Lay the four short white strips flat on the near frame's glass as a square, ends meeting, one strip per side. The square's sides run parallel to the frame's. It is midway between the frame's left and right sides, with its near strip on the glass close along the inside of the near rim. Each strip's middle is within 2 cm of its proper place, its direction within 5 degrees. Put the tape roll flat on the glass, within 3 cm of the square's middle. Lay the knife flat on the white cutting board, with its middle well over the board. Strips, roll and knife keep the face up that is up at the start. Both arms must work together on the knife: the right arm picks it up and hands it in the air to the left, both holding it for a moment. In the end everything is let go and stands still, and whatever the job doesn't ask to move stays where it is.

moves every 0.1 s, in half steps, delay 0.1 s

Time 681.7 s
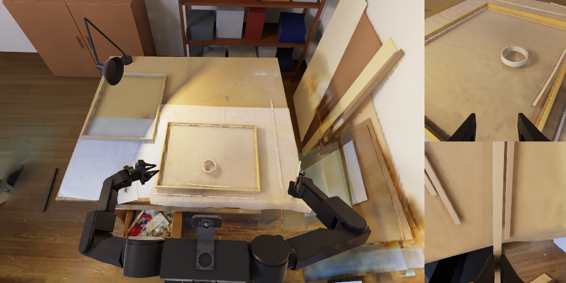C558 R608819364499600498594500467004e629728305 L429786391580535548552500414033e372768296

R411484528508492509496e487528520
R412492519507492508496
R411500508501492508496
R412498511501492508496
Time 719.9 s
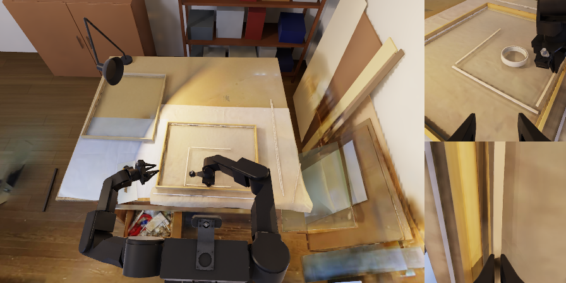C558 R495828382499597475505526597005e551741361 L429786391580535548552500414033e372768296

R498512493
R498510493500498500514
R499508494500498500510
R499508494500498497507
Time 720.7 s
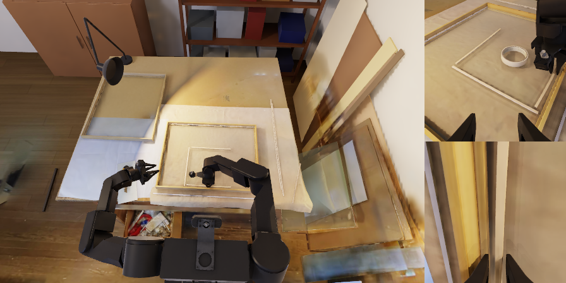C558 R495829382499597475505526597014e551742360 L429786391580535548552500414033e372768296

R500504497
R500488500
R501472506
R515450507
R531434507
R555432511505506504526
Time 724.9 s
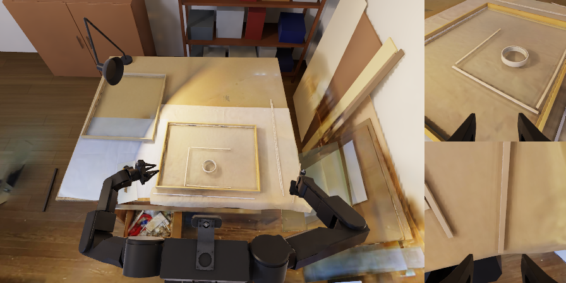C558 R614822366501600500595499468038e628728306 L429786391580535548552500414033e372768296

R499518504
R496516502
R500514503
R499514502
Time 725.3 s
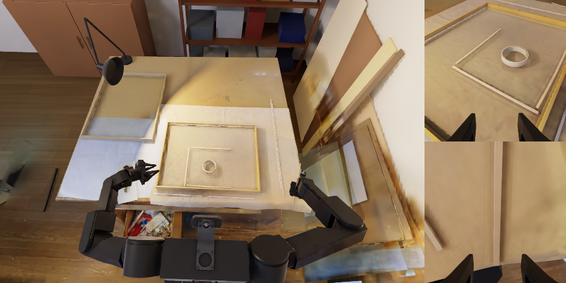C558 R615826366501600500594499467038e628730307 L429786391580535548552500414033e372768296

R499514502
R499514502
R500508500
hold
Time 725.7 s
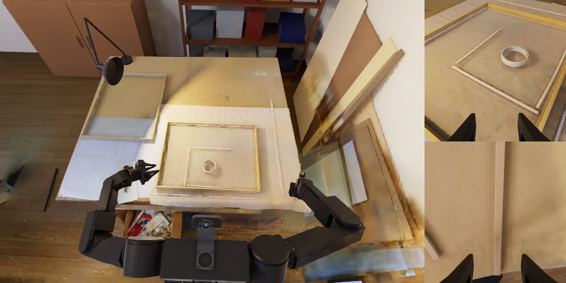C558 R615829366501600500594499467038e627732308 L429786391580535548552500414033e372768296

hold
hold
R500502500500502503481
R502504501500500500481
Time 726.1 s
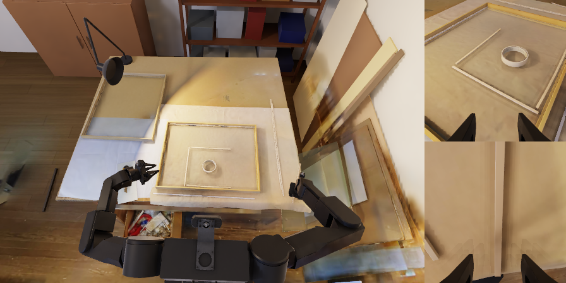C558 R615829366501600500594499467034e627732308 L429786391580535548552500414033e372768296

R503506500500502500490
R499508502
R497510500
R497508500
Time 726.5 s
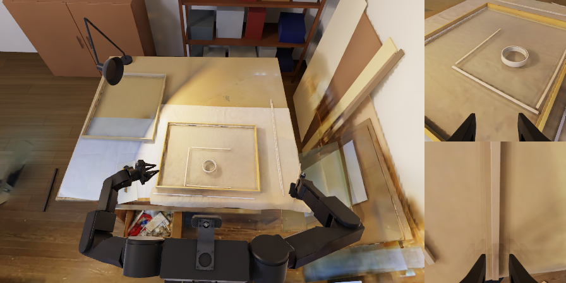C558 R615830366501600500594499466018e627732309 L429786391580535548552500414033e372768296

R496508502
R497508500
R496508502
R497508500
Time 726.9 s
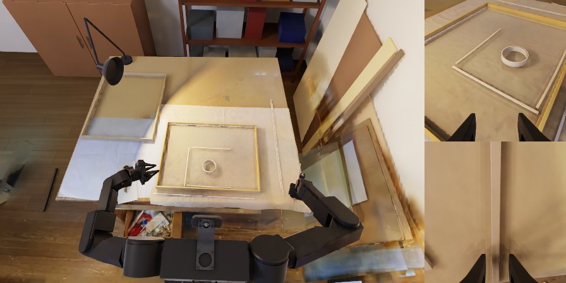C558 R615831366501600500594499466018e626733309 L429786391580535548552500414033e372768296

R497508500
R497508500
R497506500
R497506500
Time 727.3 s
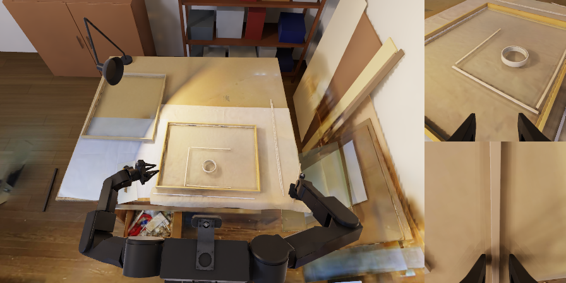C558 R615832366501600500594499466018e626734309 L429786391580535548552500414033e372768296

R497506500
R497506500
R497506500
R497506500
R496506502
R497506500
R497506500500500500481
R497506500500500500481
R501506498498500499493
R503504497
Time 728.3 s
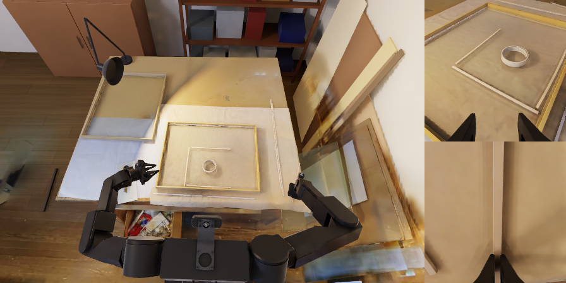C558 R614832367500600501594500466004e626734309 L429786391580535548552500414033e372768296

R503504497
R503504497
R503504497
R503504497
R503504497
R503504497
R503504497
R503504497
R503504497
R503504497
R503482497
R503460497
R489426504
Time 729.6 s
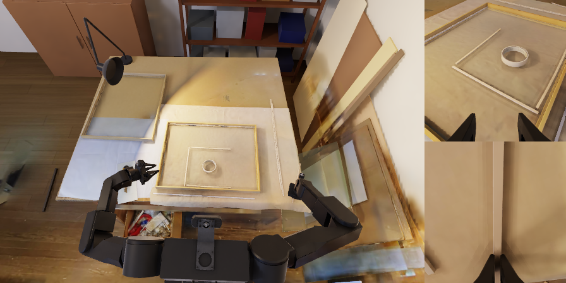C558 R615832366500600499594500465004e626733309 L429786391580535548552500414033e372768296

R477398515506496499496
R455418528509490505496
R433452529508488506496
R424480524503488505496
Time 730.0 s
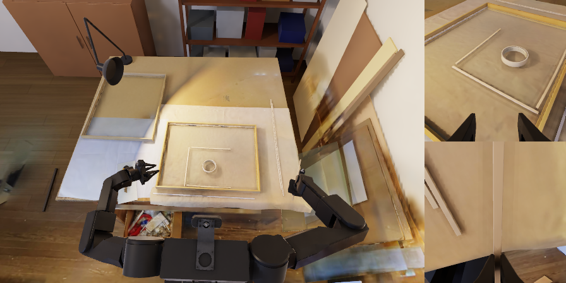C558 R611820367500600499594500466004e628728308 L429786391580535548552500414033e372768296

R412484532505486507496
R411486534508486506496e483524527
R418486532506488505496e484524523
R420490526505490507496
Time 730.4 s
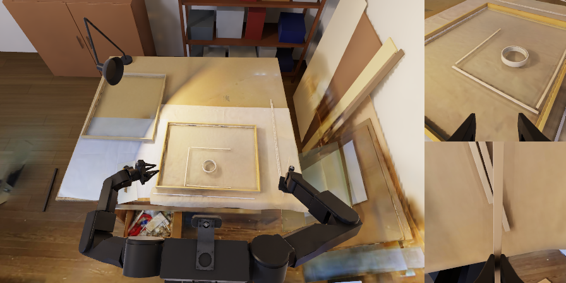C558 R597818372498600501596502471004e625731313 L429786391580535548552500414033e372768296

R419498517502488507496
R419496517502488507496
R422494520503490505496
R420492523503490505496
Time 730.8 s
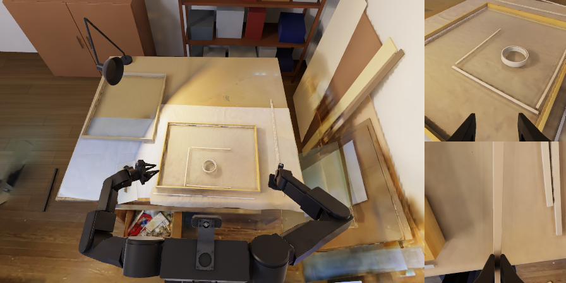C558 R583819375494600501597506475004e621736318 L429786391580535548552500414033e372768296

R419490524503488505496
R422488524505488504496
R425486527506488505496
R423482528506488505496e468520531
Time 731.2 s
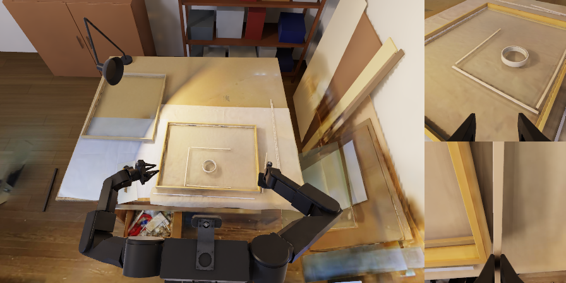C558 R569821378491600500598509480004e615740325 L429786391580535548552500414033e372768296

R425484529505490504496e465522534
R419486530504492508496
R424494521503492505496
R434494524505494504496
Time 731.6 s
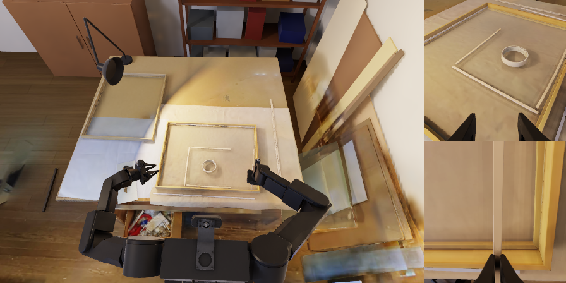C558 R554819382488599501598512487004e608744332 L429786391580535548552500414033e372768296

R435492527505492504496
R435492530503492503496
R433492529503492503496
R462486526504496501496
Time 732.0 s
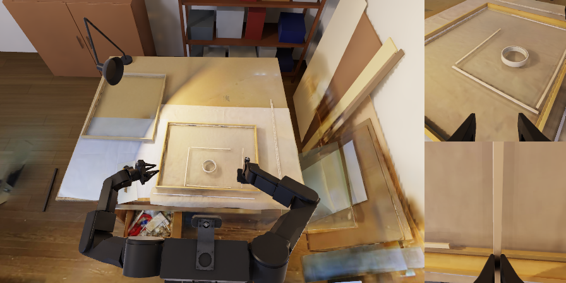C558 R540821385484599500598516491004e600748338 L429786391580535548552500414033e372768296

R470492522504496501496
R472498521504496501496
R467500522
R470494515504496501496
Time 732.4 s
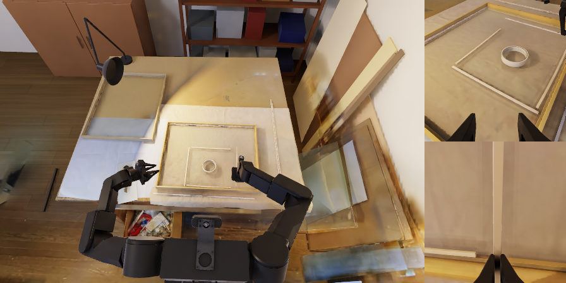C558 R533821387483599499598517493004e595750341 L429786391580535548552500414033e372768296

R487502507e489512501
R501510506e497514495
R498516499
R495516496
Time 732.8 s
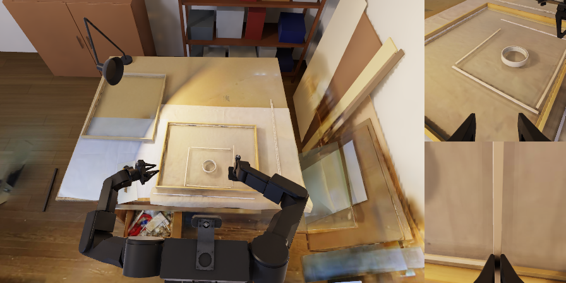C558 R530823388483599501598517495004e592752342 L429786391580535548552500414033e372768296

R492510501
R492508504
R494510501
R494508501
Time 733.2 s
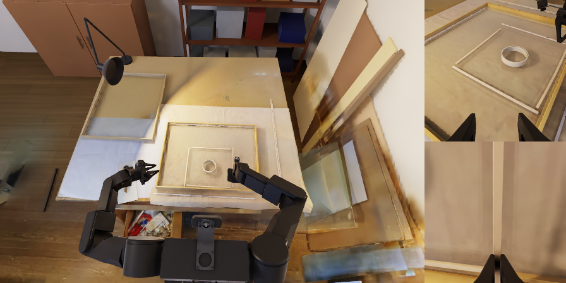C558 R529826387483599501598517495004e591754342 L429786391580535548552500414033e372768296

R496504502
R497498503
R499496504
R501496506
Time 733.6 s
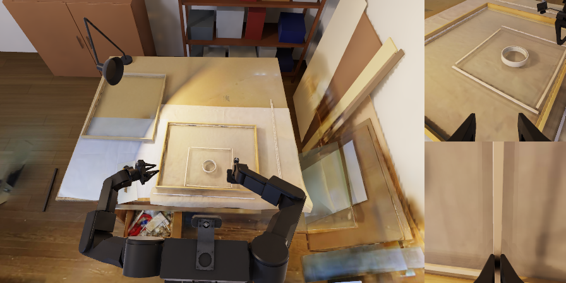C558 R528827387483599500598517495004e590755342 L429786391580535548552500414033e372768296

R499496504
R499496504
R500496503
R500496503
R499496502
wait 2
R503500503
R505502504
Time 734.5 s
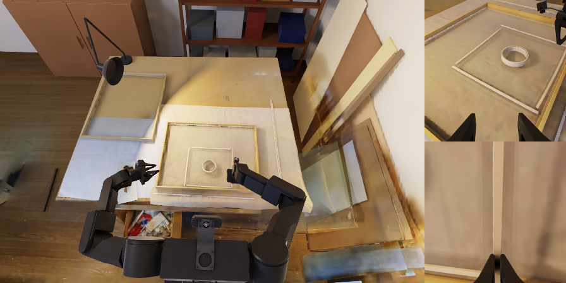C558 R528827387483599501598517495004e590755342 L429786391580535548552500414033e372768296

R506506502
R509510502
R509512502
R508514499
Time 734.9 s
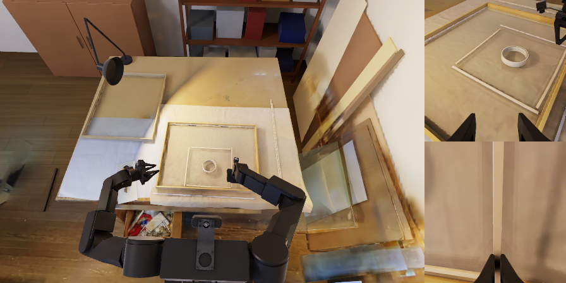C558 R528827388482598502598518496004e590755342 L429786391580535548552500414033e372768296

R505514497
R503516497
R503512497
R503508497
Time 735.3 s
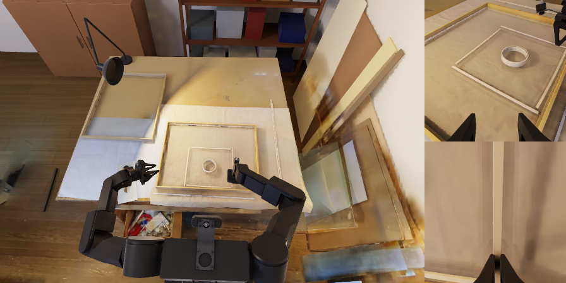C558 R529829388483598502598517496004e590755342 L429786391580535548552500414033e372768296

R500504497498500499516
R500504497498500499516
R498504499498500499513
R498504499
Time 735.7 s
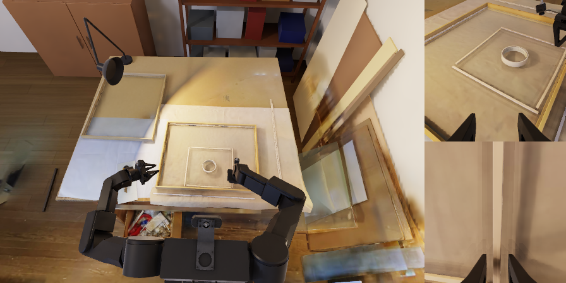C558 R529829388483599502598517496018e590755342 L429786391580535548552500414033e372768296

R500504500
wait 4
R506488499
R511472499
R529448493
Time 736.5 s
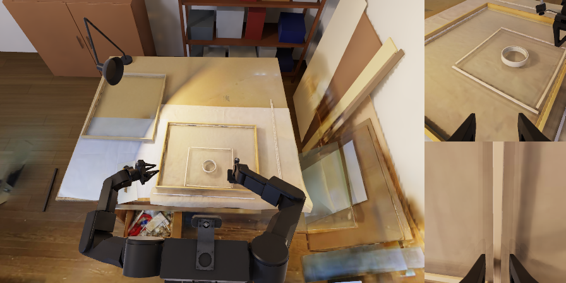C558 R529829388483599501598517495019e591755341 L429786391580535548552500414033e372768296

R544428489
R564420485
R563424476
R555424470
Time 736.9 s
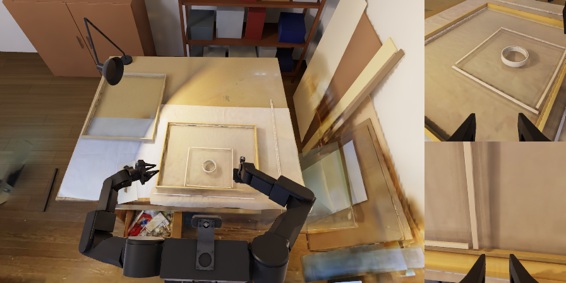C558 R538819384484599500599516494019e599749338 L429786391580535548552500414033e372768296

R554422471e562458458
R534446486e541474471
R513474497
R498490499
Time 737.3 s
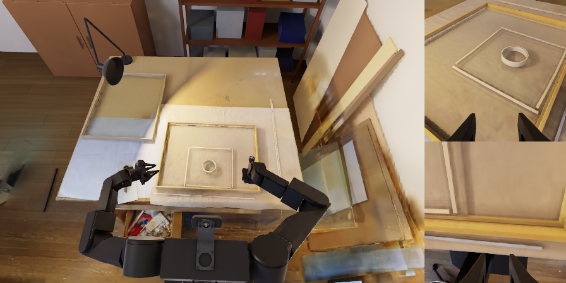C558 R547809379484599500599516494019e608743332 L429786391580535548552500414033e372768296

R494492498
R496492499
R496492499
R497492500
R499494502
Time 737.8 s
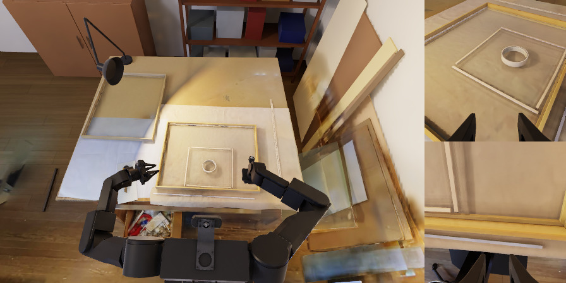C558 R546808379484599501598516495019e609743332 L429786391580535548552500414033e372768296

R502496501
hold
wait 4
R491506511500500500505
R484514520500500497505
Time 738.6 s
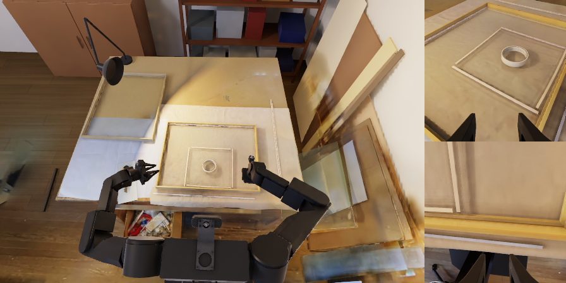C558 R546807380483599501598517495020e608743333 L429786391580535548552500414033e372768296

R471524536
R465534546499500494500
R469538552499500492500
R472538554499502492500
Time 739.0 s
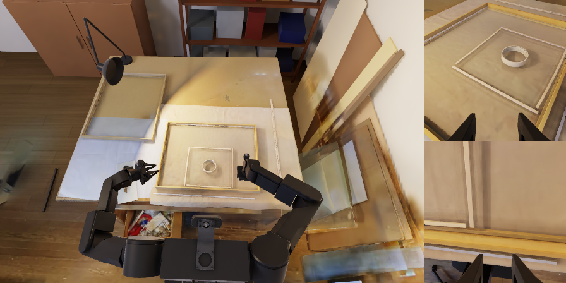C558 R540811385484599500599516497023e601745338 L429786391580535548552500414033e372768296

R473538556500504490500
R473538553500502490500
R473538550499502492500
R478536546499504492500
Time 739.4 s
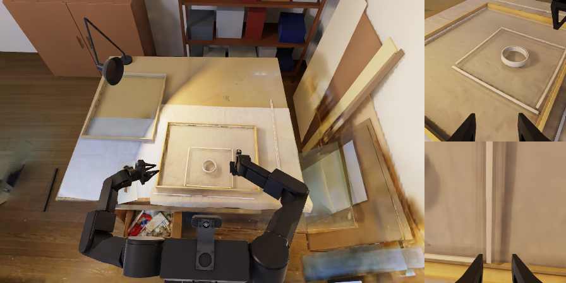C558 R532817395488599500599512497023e590747346 L429786391580535548552500414033e372768296

R491528534499504492500
R498528524501502493500
R502530522501502496500
R502530517
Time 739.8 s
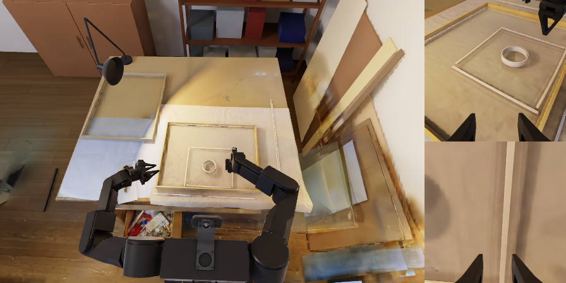C558 R529821401491600501600509497023e582748350 L429786391580535548552500414033e372768296

R502532504
R503532497
R505532494
R505534491
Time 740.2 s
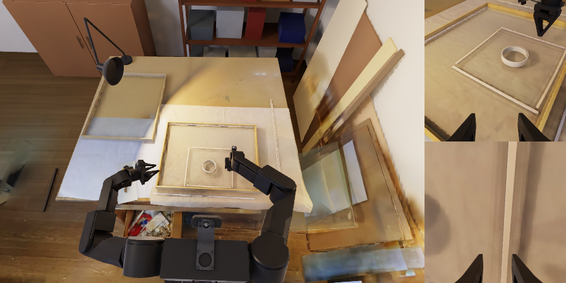C558 R528823404492600502600509497023e580749351 L429786391580535548552500414033e372768296

R503532490
R502530491
R502530491
R500532490
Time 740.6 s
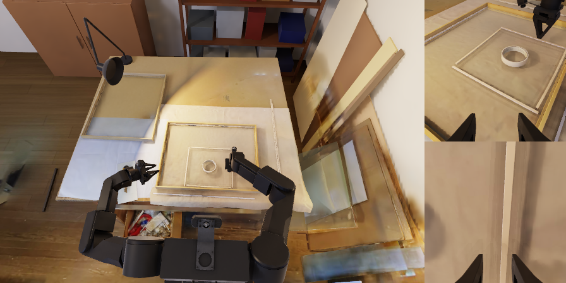C558 R529826404492600502600508497023e579750350 L429786391580535548552500414033e372768296

R502528491
R503522490
R503518490
R502518491
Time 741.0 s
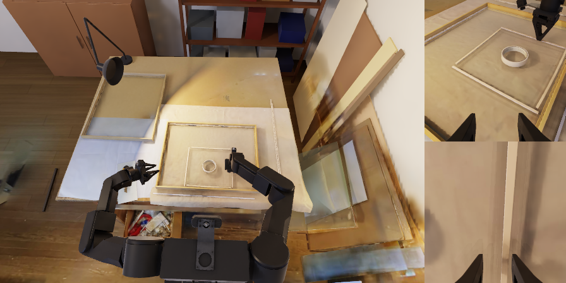C558 R528827404492600502600509497023e578751350 L429786391580535548552500414033e372768296

R502518491
R502518491
R502516491
R501508496
hold
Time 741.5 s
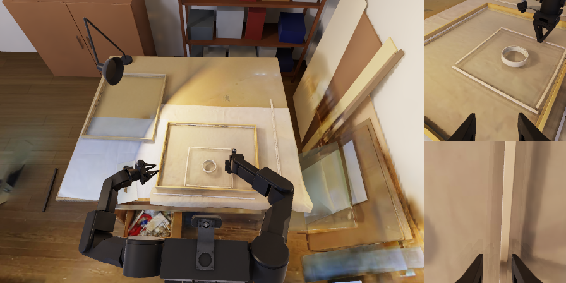C558 R529829403492600501600508496023e578752350 L429786391580535548552500414033e372768296

hold
R500504500
R500508500
R501508498
R500508500
R501508498
R501508498
R501508498
R501508498
R501508498
R501508498
R500508500500500497476
R501508498500500497476
R493506497500498500489
